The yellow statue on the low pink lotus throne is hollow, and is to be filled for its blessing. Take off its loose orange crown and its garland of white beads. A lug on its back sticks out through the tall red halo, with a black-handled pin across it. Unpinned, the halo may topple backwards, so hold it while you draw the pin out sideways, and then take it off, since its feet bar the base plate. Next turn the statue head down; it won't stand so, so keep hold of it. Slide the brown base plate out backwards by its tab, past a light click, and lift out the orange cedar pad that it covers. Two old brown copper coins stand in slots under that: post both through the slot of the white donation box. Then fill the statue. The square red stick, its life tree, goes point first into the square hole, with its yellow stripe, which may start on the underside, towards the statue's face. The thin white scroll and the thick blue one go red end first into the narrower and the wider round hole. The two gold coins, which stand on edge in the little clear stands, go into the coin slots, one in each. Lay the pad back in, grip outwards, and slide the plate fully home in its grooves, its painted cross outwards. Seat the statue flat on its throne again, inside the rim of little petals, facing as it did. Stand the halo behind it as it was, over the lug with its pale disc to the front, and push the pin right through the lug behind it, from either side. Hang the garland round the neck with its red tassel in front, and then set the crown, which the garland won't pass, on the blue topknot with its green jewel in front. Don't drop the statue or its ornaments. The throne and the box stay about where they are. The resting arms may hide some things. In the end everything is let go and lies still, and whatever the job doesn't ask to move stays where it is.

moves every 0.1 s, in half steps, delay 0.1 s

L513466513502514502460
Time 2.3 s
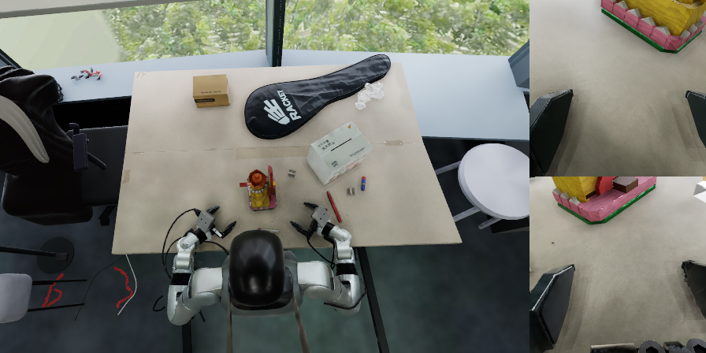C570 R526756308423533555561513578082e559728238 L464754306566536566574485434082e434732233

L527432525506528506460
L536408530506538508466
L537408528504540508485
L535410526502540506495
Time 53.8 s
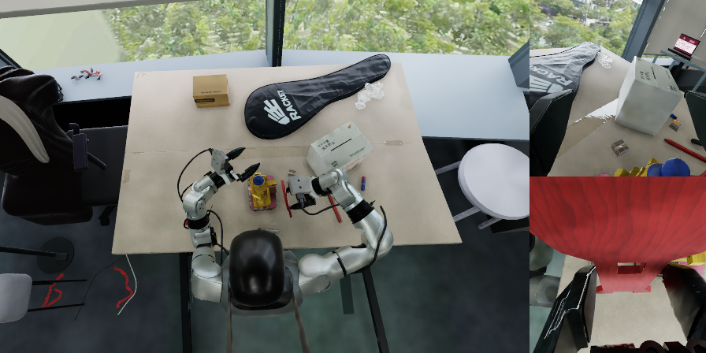C570 R514717305432570478477508597048e570687277 L487705342580502559556463426080e449728283

R485488451503470486490 L487532517466510494500
R475490445507460484490 L481540523458510494500
R473498446505458484490 L481542521456510494500
R468506456509458486490 L477542519456510496500
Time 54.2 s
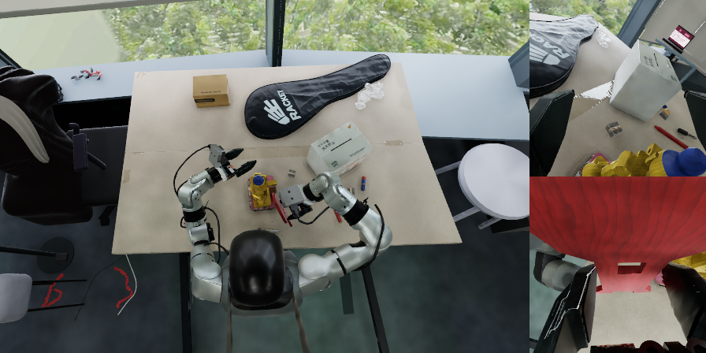C570 R509715295445576466454507589048e567686281 L484712346583513554551444434080e446723286

R466514462509460488490 L477544515454510495500
R462520470511460491490 L471544516454508497500
R461524476512460493490 L469544516454506497500
R459528484516460493490e460494540 L477528511468502498500
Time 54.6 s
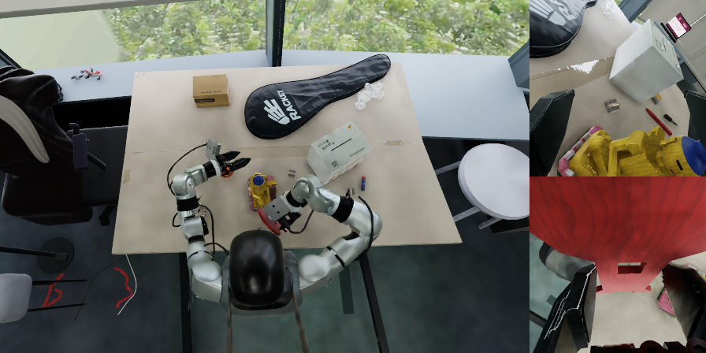C570 R503717289457580458435504576048e562687287 L480719348586524545547429447080e443717288

R457532488518460495490e456492538 L488514505484500499500
R456536494518462497490 L496496502
R456540498518462499490 L498490502
R454538505522462501490 L496486504
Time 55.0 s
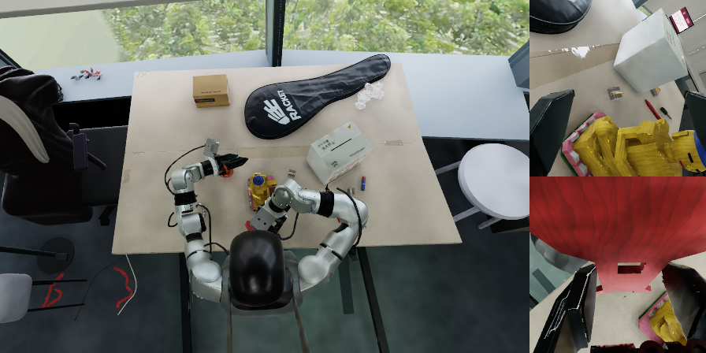C570 R495722286470585457418499557048e553687295 L479722348586528543547425453080e442714290

R453536511526464501490 L496486504e486490497
R453536515528464504490 L498490502e486492497
R453538519528466504490e447494519 L502490500
R455538524530466504490e449492515 L506494500
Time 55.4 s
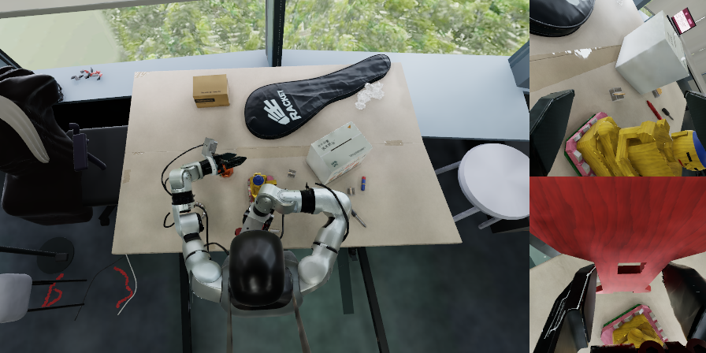C570 R487729287477590464407491535048e544689299 L479721348586527543547426452080e441713290

R457538524530466504490 L498496502
R459538526530468504490
R458536530534468506490
R458534534536468506490
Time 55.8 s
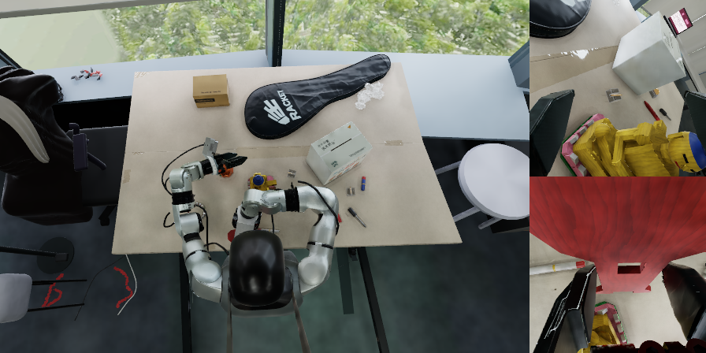C570 R479736291482596477402484510048e534689302 L479720349586527543547426452080e441712290

R460532534536468506490
R462530536538468506490
R466530538538470506490
R468528538540472504490
